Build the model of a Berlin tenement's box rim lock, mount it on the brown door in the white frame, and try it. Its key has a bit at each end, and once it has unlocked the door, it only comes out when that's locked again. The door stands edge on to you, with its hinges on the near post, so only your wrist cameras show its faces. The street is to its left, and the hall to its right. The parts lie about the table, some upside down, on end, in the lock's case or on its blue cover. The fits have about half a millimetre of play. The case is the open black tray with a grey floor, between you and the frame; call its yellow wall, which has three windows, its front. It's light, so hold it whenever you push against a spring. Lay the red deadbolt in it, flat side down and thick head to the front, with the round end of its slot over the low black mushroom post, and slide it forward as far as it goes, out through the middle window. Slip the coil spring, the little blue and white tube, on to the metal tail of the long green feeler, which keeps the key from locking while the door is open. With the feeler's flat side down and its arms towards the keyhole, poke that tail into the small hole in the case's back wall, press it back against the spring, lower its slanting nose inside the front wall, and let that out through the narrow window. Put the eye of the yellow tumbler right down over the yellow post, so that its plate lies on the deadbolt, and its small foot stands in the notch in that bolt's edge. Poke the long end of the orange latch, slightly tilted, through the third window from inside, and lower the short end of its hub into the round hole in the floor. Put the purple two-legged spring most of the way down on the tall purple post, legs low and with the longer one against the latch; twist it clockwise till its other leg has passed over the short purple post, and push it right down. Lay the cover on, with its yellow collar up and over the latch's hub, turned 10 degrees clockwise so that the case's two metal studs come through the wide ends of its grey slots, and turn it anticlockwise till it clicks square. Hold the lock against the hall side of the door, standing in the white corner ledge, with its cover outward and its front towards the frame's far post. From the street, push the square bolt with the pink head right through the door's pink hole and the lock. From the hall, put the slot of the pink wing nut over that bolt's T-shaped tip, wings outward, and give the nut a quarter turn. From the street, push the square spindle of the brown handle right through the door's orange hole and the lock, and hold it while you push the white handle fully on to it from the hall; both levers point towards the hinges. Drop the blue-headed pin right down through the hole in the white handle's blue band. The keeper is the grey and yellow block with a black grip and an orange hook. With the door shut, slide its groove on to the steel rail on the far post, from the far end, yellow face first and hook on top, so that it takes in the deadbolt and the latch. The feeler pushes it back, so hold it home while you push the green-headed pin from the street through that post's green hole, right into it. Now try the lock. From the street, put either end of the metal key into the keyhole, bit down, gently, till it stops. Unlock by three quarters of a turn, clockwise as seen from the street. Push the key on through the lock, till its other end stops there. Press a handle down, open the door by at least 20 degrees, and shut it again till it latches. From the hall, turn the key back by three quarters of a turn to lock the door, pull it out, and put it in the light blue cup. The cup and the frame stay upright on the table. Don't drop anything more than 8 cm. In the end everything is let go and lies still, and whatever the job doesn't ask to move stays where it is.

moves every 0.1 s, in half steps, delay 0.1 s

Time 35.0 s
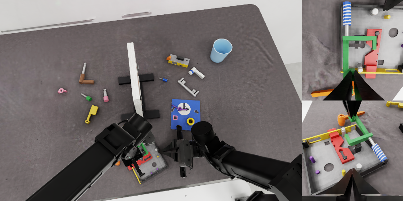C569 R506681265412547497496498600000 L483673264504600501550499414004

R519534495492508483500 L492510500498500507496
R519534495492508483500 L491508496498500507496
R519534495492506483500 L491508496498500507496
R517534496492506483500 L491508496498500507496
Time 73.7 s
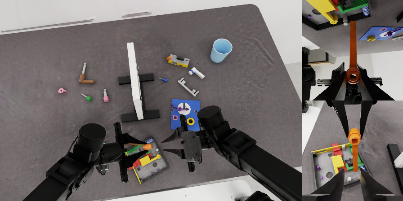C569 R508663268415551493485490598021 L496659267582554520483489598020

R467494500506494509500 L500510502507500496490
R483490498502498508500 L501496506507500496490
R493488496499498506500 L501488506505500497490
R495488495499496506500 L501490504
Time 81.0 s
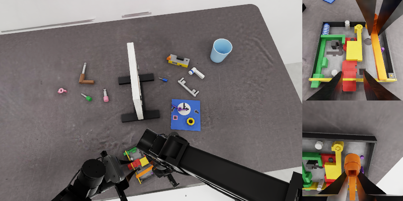C569 R502679255481597488553500415009 L484680254566566536547501412029

R513506503502500493491
R511506503502500493491
R509506502502500493491
R509504502
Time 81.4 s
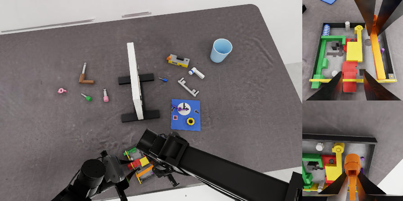C569 R503680255482598489553500415010 L484680254566566536547501412029

R504502501
hold
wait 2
R502500500500502500491 L500510500
R502500501502504500491 L500518502498500499500
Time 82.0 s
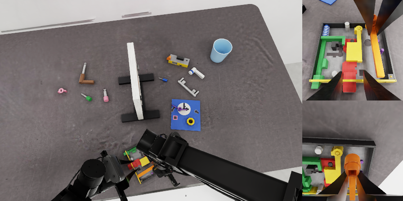C569 R503680256484598490553500415010 L485680254566566536546501411029

L495522497496500501500
L492520492495498503500
L494514493
L492518492495498505500
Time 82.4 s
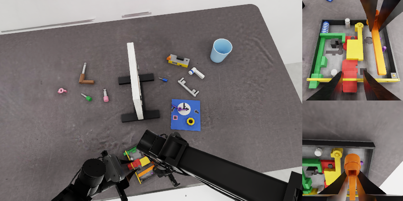C569 R504681256485598490552500414010 L484682254567566535547500411029

L489522488494498508500
L486524487492498508500
L482530484490496511500
L481534482488496511500
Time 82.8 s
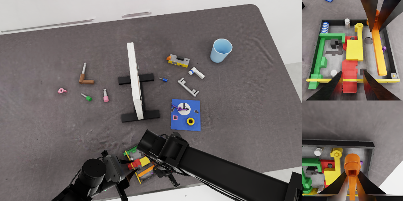C569 R504680256484598490551500414010 L485682254567565536546501411029

L479534481486496512500
L479534481486496512500
L479534481486496512500
L479534481486496512500
L479534481486496512500
L479534481487496514500
L479534481487496514500
L479534481486496512500
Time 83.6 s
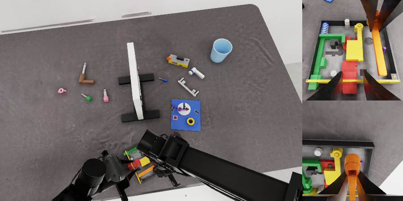C569 R504680256484598490551500414010 L485682254567565535546501411029

L479534481488496511500
L479530482488496511500
L479530482488496511500
L479532481488496511500
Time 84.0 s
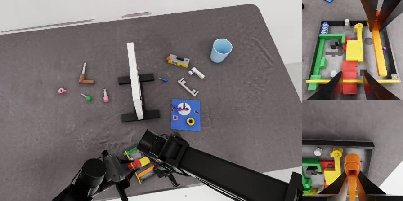C569 R504680256484598490551500414010 L485682254567565535546501411029

R500502498 L479532481488496511500
R500506500 L481530482488496511500
R500510500 L481530482489496513500
R498514500 L479530482489496513500
R500514500 L479532481487496514500
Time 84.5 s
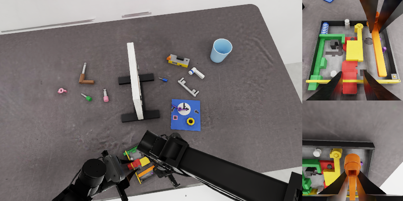C569 R504681256484598491551500414010 L485682254567565536546501411029

R500516500 L479532481486496512500
R500516500 L479532481488496511500
R500516500 L479532481488498511500
R493510498 L481530482488498511500
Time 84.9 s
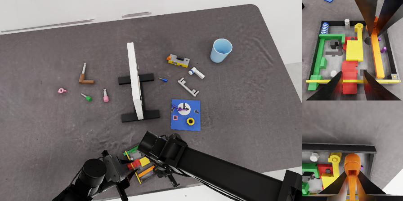C569 R504684255484598491551500414010 L485682254567565536546501411029

R489506497500498500491 L481530482488496511500
R484502496 L479532481488496511500
R483502496500496500491 L479532482488496511500
R489502497 L481530482488496511500
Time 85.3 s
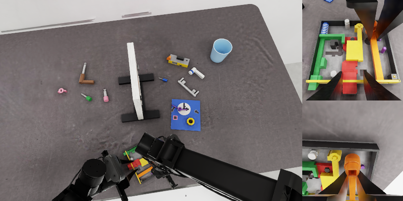C569 R502684255484598491552500415010 L485682254567565536546501411029

R489502497 L481530482488496511500
R487502497500496500491 L479530482488496511500
R489502497 L479530482488496511500
R491502496498500500491 L481530482488496511500
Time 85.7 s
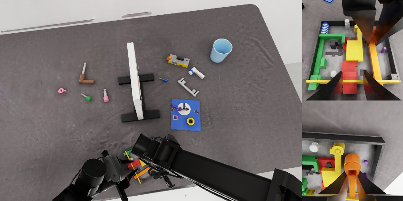C569 R500685255484598491553501415010 L485682254567565536546501411029

R488502495498504500491 L481530482488496511500
R490502494 L479530482488496511500
R495502497 L479530482488496511500
L481530482488496511500
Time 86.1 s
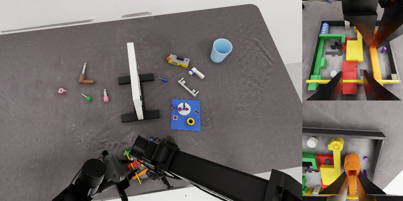C569 R499685254484598491553501415010 L485682254567565536546501411029

L481530482488496511500
L479530482488496511500
L479530482488496511500
L481530482489496513500
L481530482488496511500
L479532482488496511500
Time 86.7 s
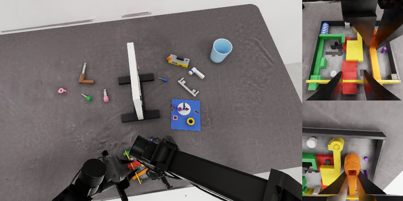C569 R499685254484598491552500415010 L485682254567565536546501411029

R498502500499500502491 L479530482488496511500
R498502500497502505491 L479530482488498511500
R498504499497502505491 L479530482488498511500
R500502498497502505491 L481532480486496512500
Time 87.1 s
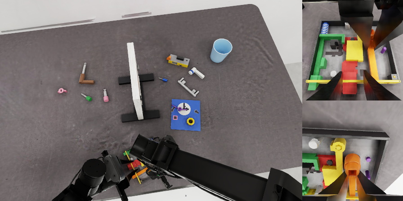C569 R498685254483598491552501414010 L485682254567565536546501411029

R500504498 L479532481487496514500
R500504498497502503491 L479532481487496514500
R501506498497504503491 L479532481488496511500
R500500500500500500491 L479532481488496511500
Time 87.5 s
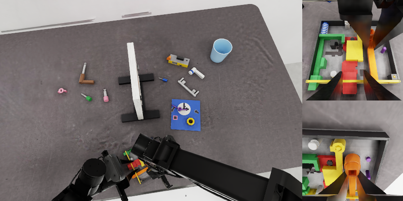C569 R498685254481598490551501414010 L485682254567565535546501411029

L481530482488496511500
L481530482488496511500
L479530482488496511500
L479530482488496511500
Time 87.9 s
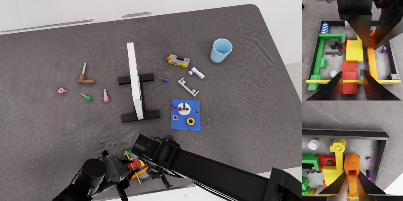C569 R498685254481598490550501414010 L485682254567565535546501411029

R500500498501498498491 L481530482488496511500
R500500498503498495491 L481530482488496511500
R501500496 L479530482488496511500
R506500499 L479530482488496511500
R506500501 L481530482488496511500
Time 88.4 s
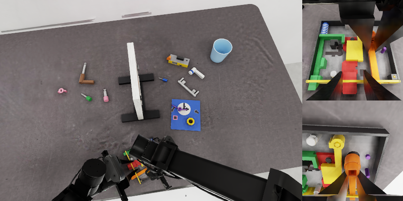C569 R497685253482598490552501414010 L485682254567565535546501411029

R506500501 L481530482488496511500
R504500501 L479530482488496511500
R504500501 L479530482488496511500
R504500501 L481530482488496511500
R504500501 L481530482488496511500
L481530482488496511500
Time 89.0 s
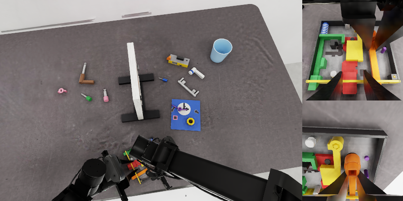C569 R498685253483598490551501414010 L485682254567565535546501411029

L481530482488496511500
L479530482488496511500
R500500500499500502491 L479530482488496511500
R500502500 L481530482488496511500
R498502500497500505491 L481530482488496511500
R496502499497500505491 L479530482488496511500
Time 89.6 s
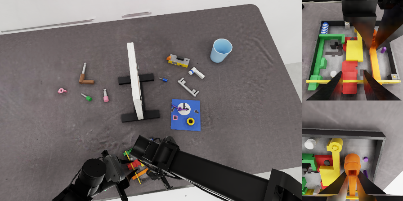C569 R498685253482598490551501414010 L485682254567565535546501411029

R498504499497502505491 L481530482488496511500
R498506499 L481530482488496511500
R500506500497502503491 L479530482488496511500
R500504500497504503490 L479530482488496511500
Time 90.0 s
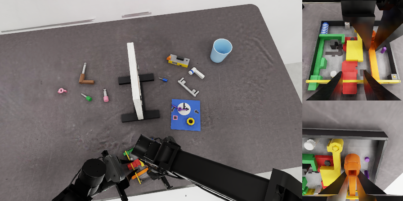C569 R498686254480597490550501414010 L485682254567565535546501411029

L481530482488496511500
L481530482488496511500
R501504498 L481530482488496511500
L479530482488496511500
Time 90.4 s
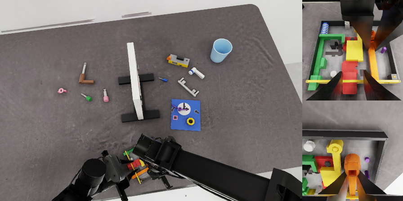C569 R498686254479597489549501413010 L485682254567565535546501411029

R501504498 L479530482488496511500
L481530482488496511500
L481530482488496511500
R500500500 L479530482488496511500
L481530482488496511500
L481530482488496511500
L479530482488496511500
L479530482488496511500
L481530482488496511500
R498500500500500500514 L481530482488496511500
L481530482488496511500
L479530482488496511500
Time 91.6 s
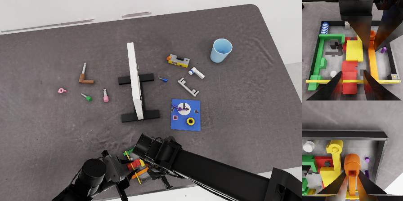C569 R498686254479597489549501413011 L485682254567565535546501411029

R500498502502500500492 L481530482488496511500
R500500502502500500491 L481530482488496511500
R500500502502500501494 L481530482488496511500
L479530482488496511500
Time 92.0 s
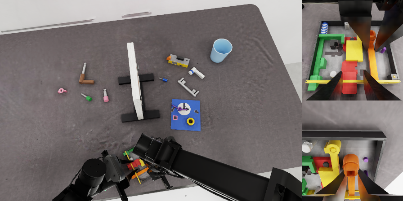C569 R498686253479597488549500413014 L485682254567565535546501411029

L479530482488496511500
L481530482488496511500
R507474504 L494494491493506504492
R512448507 L506458501499514494492
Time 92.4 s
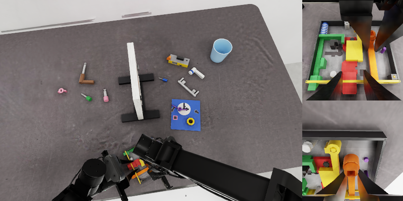C569 R498686254478597488549501413013 L485682254567565535546501411029

R524436529512468497507 L511466495502538475481
R532440546522438497507 L517480496510560456485
R542446553527418493507 L511482493516562449486
R544448555527408493500 L505468497525552444494
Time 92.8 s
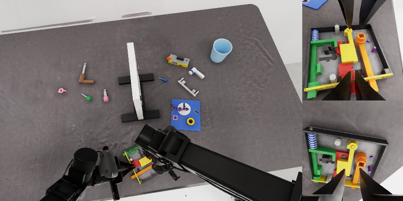C569 R501675261481598493567508426019 L484680253581555517526492404003

R545458567525406492505 L502484500525534459500
R544466580524406488500 L502506500520520472500
R543484592519410487500 L502506501513510486500
R543498599515414486500 L503496503509504494500
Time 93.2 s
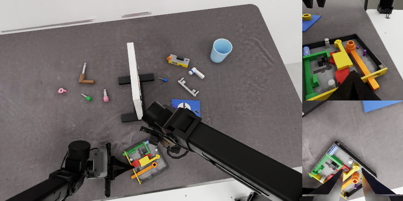C569 R508667272487599499594512467025 L484680253593536505507497400000

R544510602511424487500 L502490501505504497500
R544514602508428490500 L502492501
R549516597504432491500 L502494500
R554518592504436491500 L502494500
